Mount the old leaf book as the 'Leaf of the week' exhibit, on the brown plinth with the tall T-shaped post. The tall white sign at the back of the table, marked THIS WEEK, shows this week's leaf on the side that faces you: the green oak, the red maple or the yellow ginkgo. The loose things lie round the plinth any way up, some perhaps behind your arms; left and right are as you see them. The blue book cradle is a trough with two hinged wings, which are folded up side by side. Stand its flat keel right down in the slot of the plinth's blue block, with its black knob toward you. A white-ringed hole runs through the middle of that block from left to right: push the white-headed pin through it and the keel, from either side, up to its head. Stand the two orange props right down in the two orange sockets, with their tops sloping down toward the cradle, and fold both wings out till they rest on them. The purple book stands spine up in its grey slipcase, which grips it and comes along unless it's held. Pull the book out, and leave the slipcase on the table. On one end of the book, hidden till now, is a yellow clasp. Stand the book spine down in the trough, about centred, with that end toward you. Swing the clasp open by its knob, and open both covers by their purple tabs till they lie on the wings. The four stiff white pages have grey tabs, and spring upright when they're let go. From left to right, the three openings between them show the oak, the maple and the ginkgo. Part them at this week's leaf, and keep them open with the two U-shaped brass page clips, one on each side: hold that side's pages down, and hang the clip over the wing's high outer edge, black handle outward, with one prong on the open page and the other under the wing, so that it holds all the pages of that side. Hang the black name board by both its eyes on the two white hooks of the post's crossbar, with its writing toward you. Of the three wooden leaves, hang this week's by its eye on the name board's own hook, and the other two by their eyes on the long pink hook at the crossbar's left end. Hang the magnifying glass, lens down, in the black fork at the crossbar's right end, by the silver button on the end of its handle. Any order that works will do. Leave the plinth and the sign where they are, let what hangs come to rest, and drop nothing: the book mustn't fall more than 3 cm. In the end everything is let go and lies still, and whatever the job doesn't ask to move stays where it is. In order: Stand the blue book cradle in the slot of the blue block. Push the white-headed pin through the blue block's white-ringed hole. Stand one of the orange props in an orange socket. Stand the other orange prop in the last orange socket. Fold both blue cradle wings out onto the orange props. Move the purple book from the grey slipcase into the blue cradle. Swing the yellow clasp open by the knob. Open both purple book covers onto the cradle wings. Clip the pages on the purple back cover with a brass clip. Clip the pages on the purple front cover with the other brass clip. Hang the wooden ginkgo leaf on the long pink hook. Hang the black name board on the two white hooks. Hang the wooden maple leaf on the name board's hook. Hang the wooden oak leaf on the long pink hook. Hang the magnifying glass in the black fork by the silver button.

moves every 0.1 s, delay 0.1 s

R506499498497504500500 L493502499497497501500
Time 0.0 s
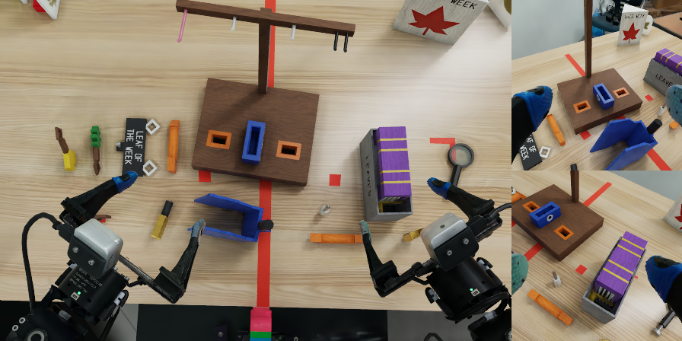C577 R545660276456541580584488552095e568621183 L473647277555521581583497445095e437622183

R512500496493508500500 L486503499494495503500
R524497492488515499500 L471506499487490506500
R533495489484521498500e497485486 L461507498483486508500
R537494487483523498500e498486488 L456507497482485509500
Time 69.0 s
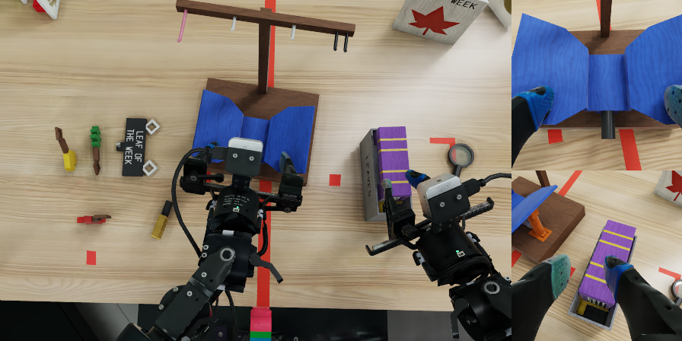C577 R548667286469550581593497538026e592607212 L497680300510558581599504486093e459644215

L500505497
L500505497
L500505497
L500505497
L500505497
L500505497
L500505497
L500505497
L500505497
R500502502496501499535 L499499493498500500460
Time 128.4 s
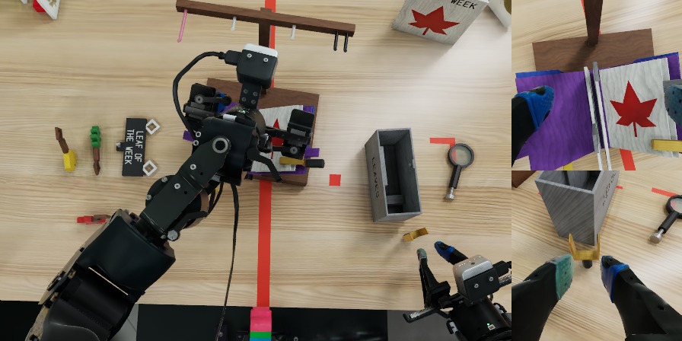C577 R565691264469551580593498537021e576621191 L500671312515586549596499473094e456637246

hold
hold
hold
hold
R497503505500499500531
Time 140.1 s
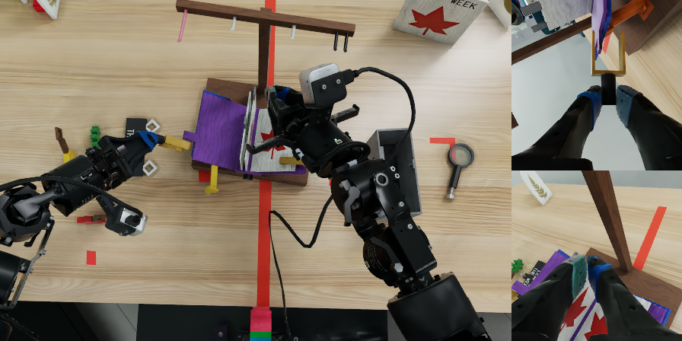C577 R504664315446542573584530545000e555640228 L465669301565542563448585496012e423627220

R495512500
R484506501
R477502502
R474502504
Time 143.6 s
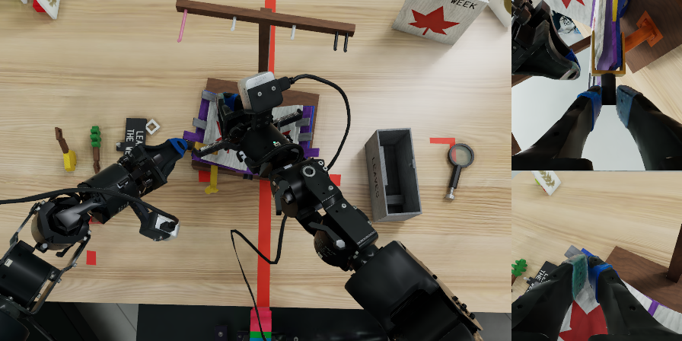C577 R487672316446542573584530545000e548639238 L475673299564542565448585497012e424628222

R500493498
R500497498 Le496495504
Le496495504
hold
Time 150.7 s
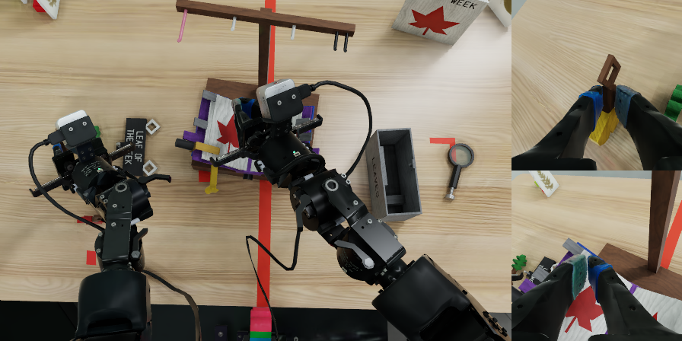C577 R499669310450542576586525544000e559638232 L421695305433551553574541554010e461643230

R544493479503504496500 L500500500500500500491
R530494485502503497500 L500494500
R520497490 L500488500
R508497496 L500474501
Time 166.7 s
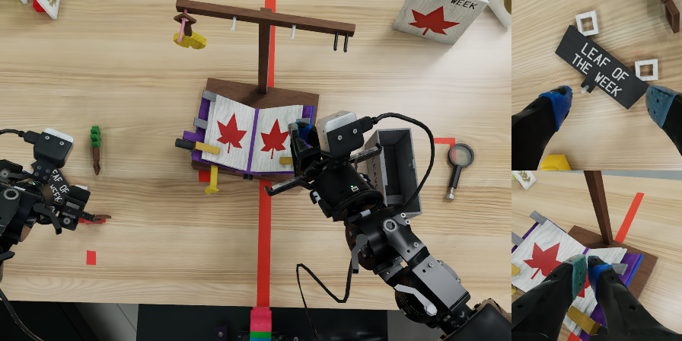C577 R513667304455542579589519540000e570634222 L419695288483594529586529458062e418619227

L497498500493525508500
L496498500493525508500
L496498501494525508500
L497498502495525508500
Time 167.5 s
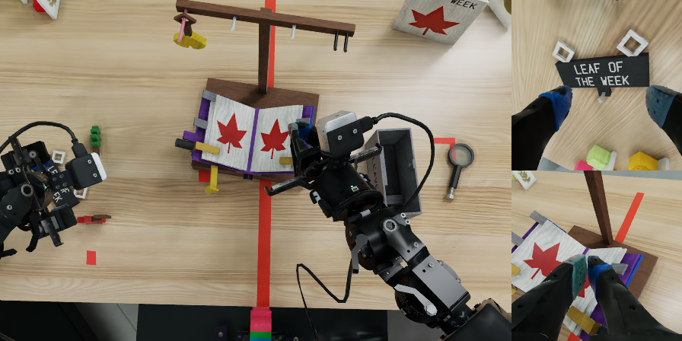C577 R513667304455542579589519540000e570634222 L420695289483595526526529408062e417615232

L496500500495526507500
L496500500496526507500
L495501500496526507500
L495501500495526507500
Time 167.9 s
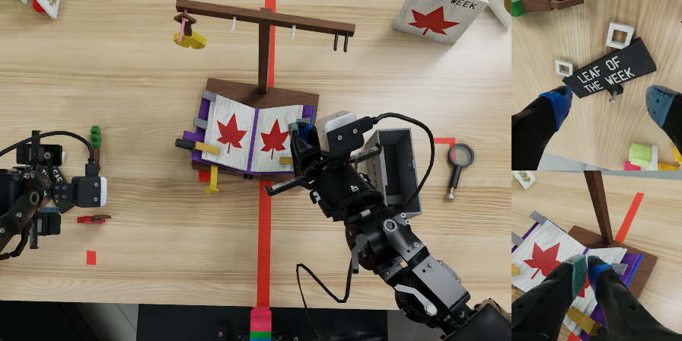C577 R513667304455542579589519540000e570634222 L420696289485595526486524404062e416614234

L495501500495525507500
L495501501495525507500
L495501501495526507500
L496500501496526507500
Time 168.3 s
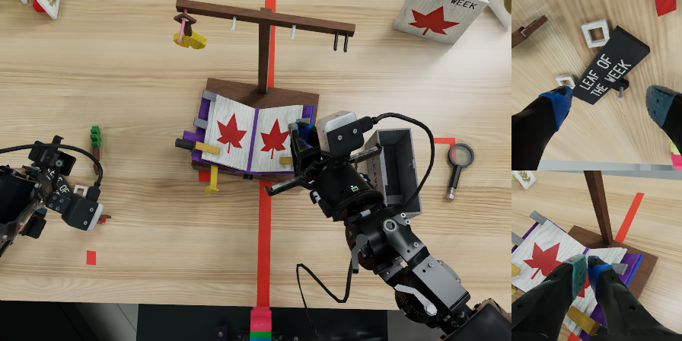C577 R513667304455542579589519540000e570634222 L419697288485596525449514415062e416612237

L496500502496525507500e501501501
L497501501496524506500e501503499
L499502502497521505500
L499502499497515503500
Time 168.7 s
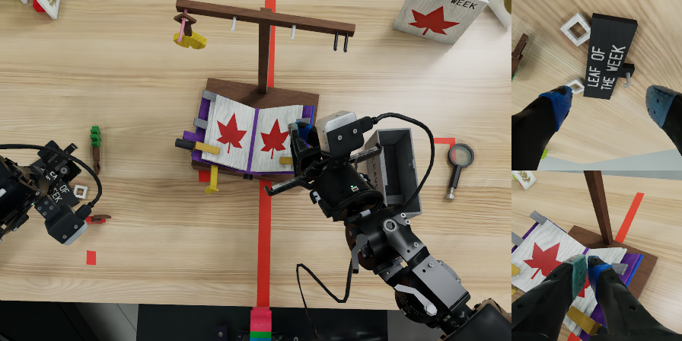C577 R513667304455542579589519540000e570634222 L418697289485596525422504438062e417611238

L499501500498510502500
L498499502500505501500
Le500504496
Le500505496
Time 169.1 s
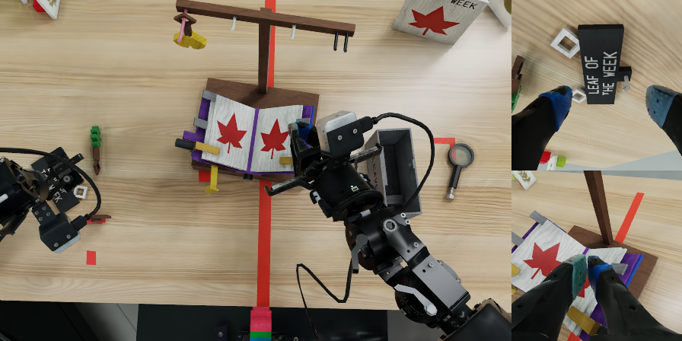C577 R513667304455542579589519540000e570634222 L418697289486596525416502446062e417611238

hold
L500501498
hold
hold
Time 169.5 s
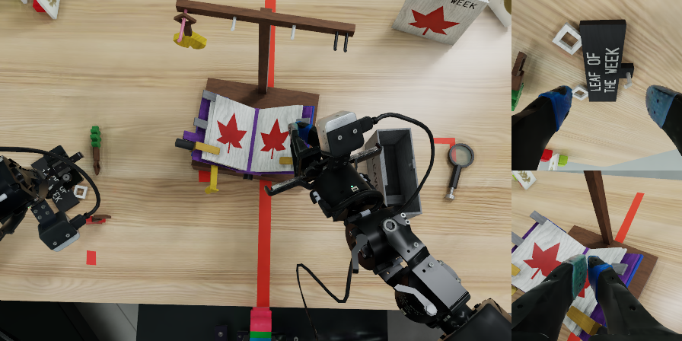C577 R513667304455542579589519540000e570634222 L418697289486596526416503445062e417612238

L499506501500500501508
L498512501499499502508
L497515501
L496515502500499501500
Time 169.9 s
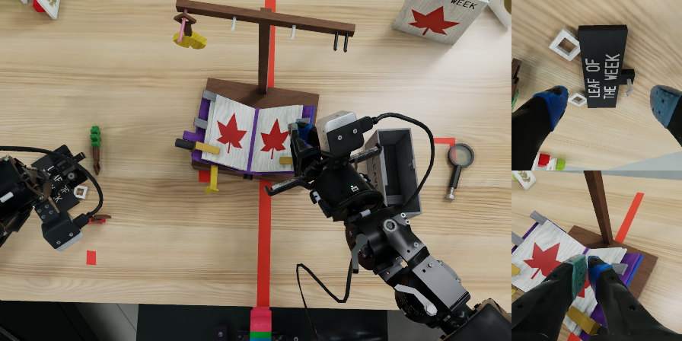C577 R513667304455542579589519540000e570634222 L418701290485596524417501444070e419615239

L496512501e508513499
L497509499499499502500e506511498
L499504500
hold
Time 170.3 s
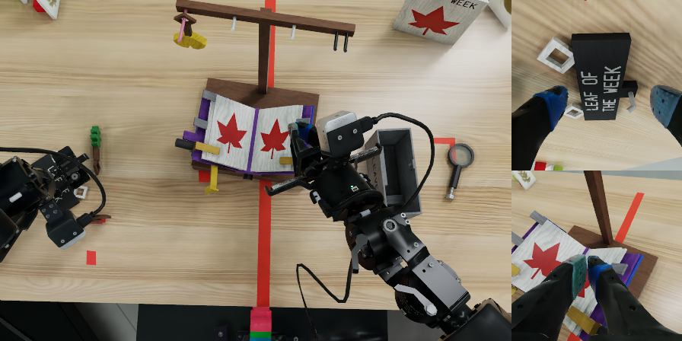C577 R513667304455542579589519540000e570634222 L417704290483596524417500444070e421618239

hold
hold
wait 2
R507499497501501499500 L500501499500500500460
R515497493502502498500 L500501499500500500460
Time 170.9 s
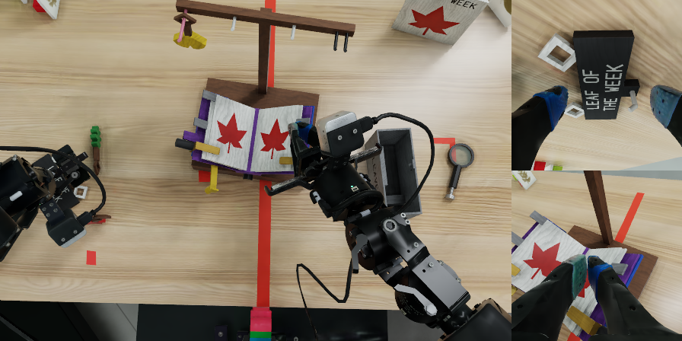C577 R513666303455542579589519541000e572633221 L417704291483596525417500444056e422618240

R531496486503503496500 L499500499500500500460
R543494481503504495500 L498500499500500500460
R549494478502504495500 L499500499500500500460
R548493478503504495500 L500500499500500500460
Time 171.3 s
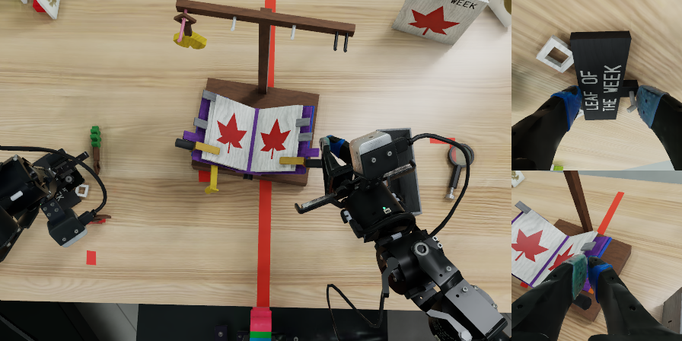C577 R529664296462541583592512537000e580626214 L418704291483596525417500444046e421618239

R544494479503504495500 L500495499
R540495479502503495500 L500489499
R528497485501502496500 L500477501
R518498491501501498500e505487492 L502467504
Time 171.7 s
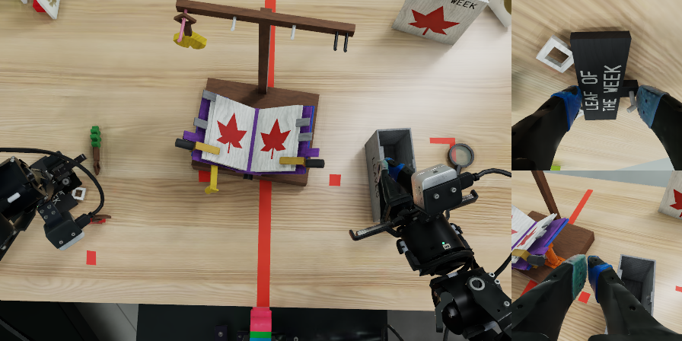C577 R545662289469541586595504532000e588614208 L416702288482596522418498443046e419616238

R507498496e501496494 L508463508504499497490
R503500499 L515463510507498495490
L532466514515495491490
L544469518521493487490
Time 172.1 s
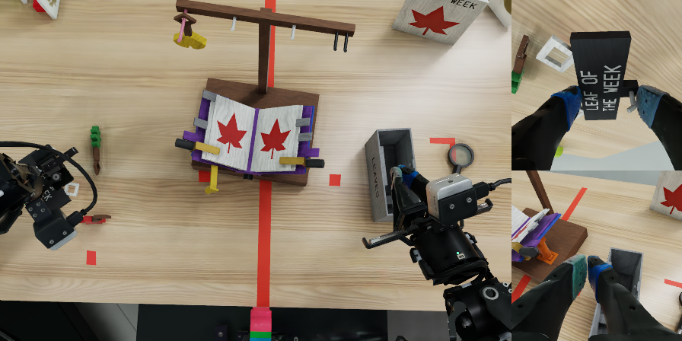C577 R546662288469540586595505532000e589612206 L421687292484593532420507440046e415610233

L552472515521492485490
L551472514522492485490
L551471514522492485490
L551472514522492485490
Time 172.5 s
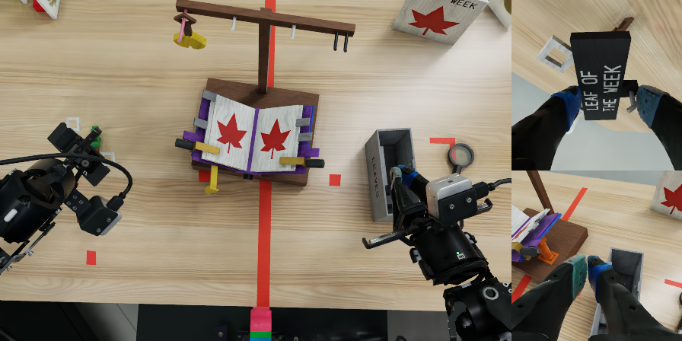C577 R546662288469540586595505532000e589612206 L439676297495581558432540439046e414612228

L552471515522492484490
L554471514521492483490
L552471514522491484490
L552472514522491484490e522528508
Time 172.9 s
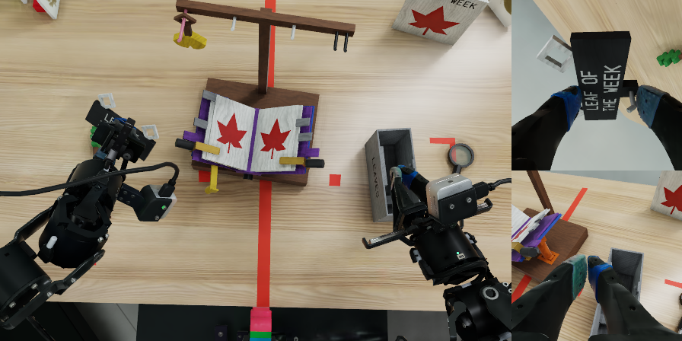C577 R546662288469540586595505532000e589612206 L458666303499559581450570449046e420621227

L551472515522492484490e528530511
L551471517522492485490
L550472519522491485490
L550475519521491485490
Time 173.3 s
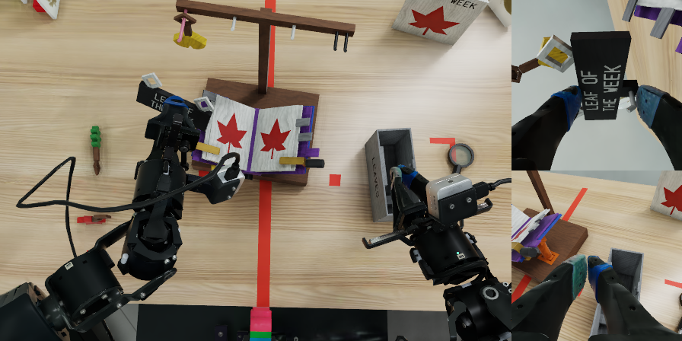C577 R546662288469540586595505532000e589612206 L478655309498532595472591469046e434633230

L550475520522491485490
L549475520522491485490
L541481520517492488490
L532485520513494491490
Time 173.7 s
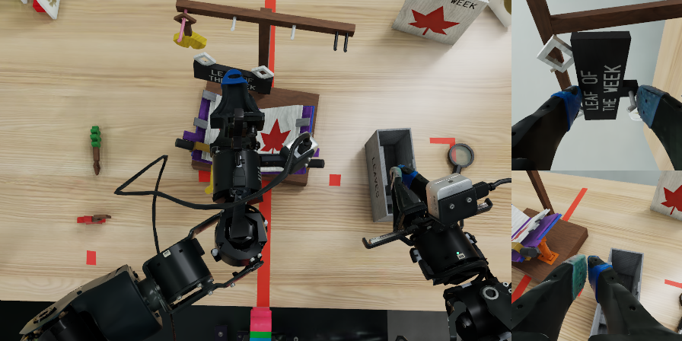C577 R546662288469540586595505532000e589612206 L498647315489505599495600494046e453640236

L516490516507497496490
L505495512503499499490
L500496508
L499496504e499497508
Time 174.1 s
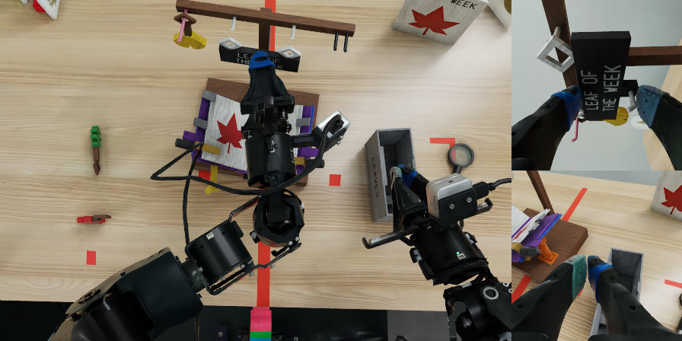C577 R546662288469540586595505532000e589612206 L501646320486500599497600499046e461640240

L501495502e498497507
L501496502
L499498503
L498498503
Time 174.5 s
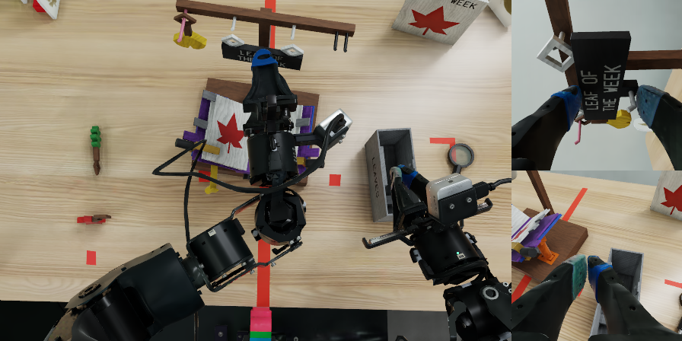C577 R546662288469540586595505532000e589612206 L502645320487499599497600501046e461640241

L499498502
hold
hold
hold
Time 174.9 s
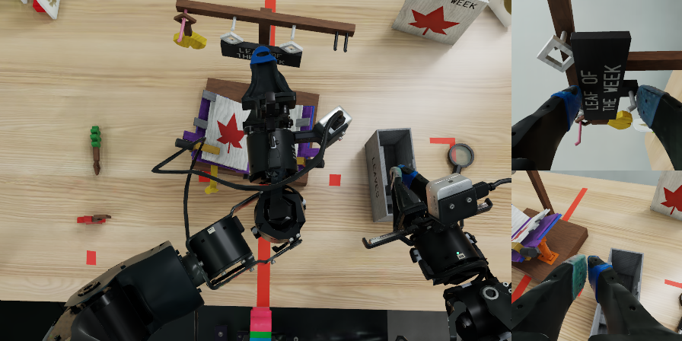C577 R546662288469540586595505532000e589612206 L502644320486499599498600501046e461640241

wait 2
L500499500499500501490
L500498501
L501498504499499501490
L502497507498499501490
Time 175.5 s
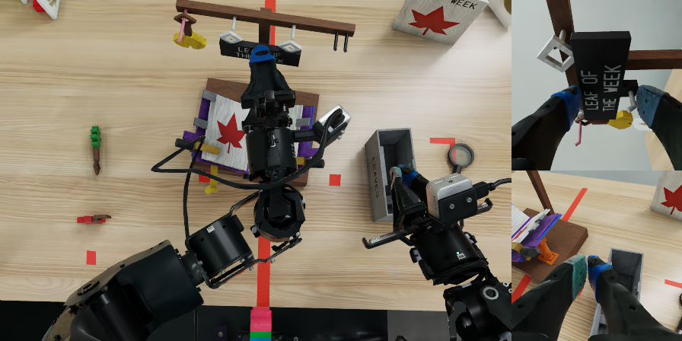C577 R546662288469540586595505532000e589612206 L502644321486499599497600500046e461639242

L502500509
L502502510e502494511
L502505509e501494511
L503503507
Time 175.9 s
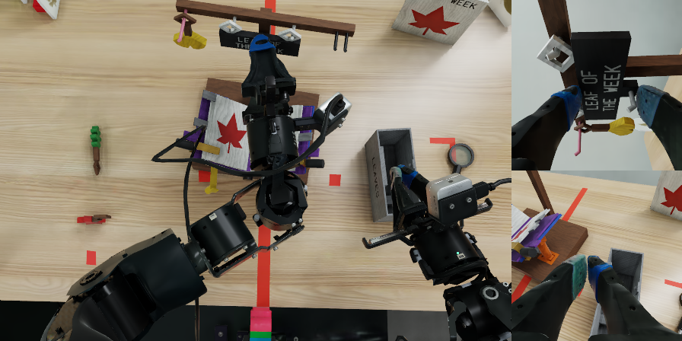C577 R546662288469540586595505532000e589612206 L502644325485501599497600499046e462638245

L502504503
L502505501
L502504500
L501503499
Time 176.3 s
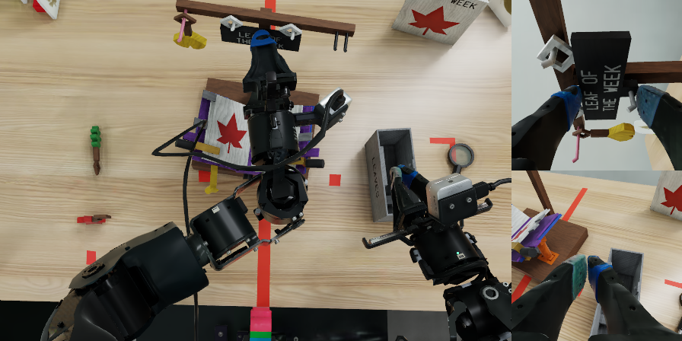C577 R546662288469540586595505532000e589612206 L502645326485500599497600500046e463637246

L501503499
L502503499
L502502499
L501502500
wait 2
L500501500500500500514
L500501500500500500514
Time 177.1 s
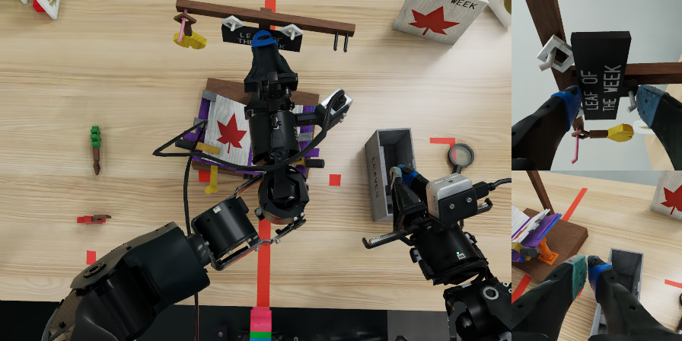C577 R546662288469540586595505532000e589612206 L502645326485500599497600499047e463637246

L500501500500500500511
L500499500
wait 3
L501499494
L502499488
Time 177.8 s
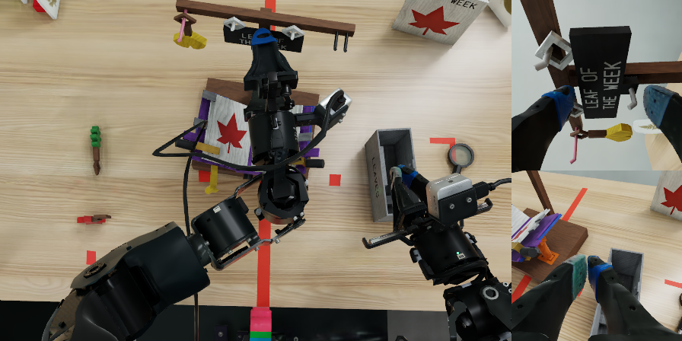C577 R546662288469540586595505532000e589612206 L502645326485501599497600499058e462638245

L502500477
L499501469500500499500
L488505469498499489500
L476510473496498479500
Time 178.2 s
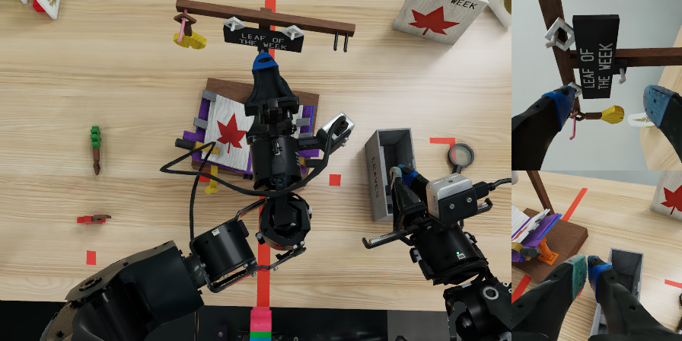C577 R546662288469540586595505532000e589612206 L502647315486503599503600497058e458640240

L467514476494496475500
L465515477493496474500
L466515476494496473500
L465516475494495474500
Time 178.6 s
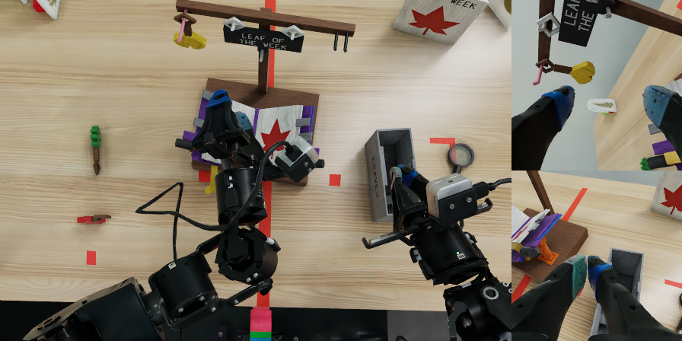C577 R546662288469540586595505532000e589612206 L488653306484519597540591489058e447641229

L465519473494495478500
L464519472495494480500
L464523469496493484500e482490457
L464525467496492487500e488489455
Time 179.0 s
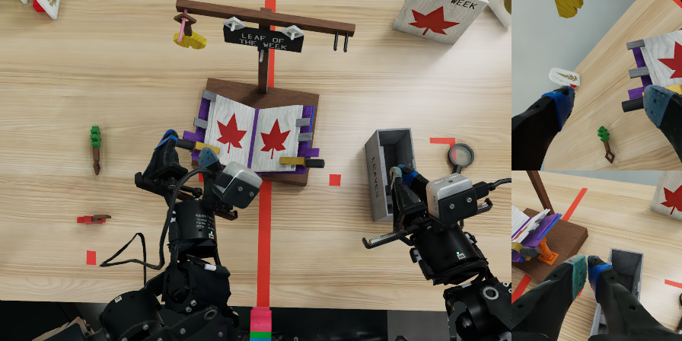C577 R546662288469540586595505532000e589612206 L474661295485530594565575487058e437637216

L462532461495490491500
L461532460497490495500
L461535458497489498500
L459539455495487499500
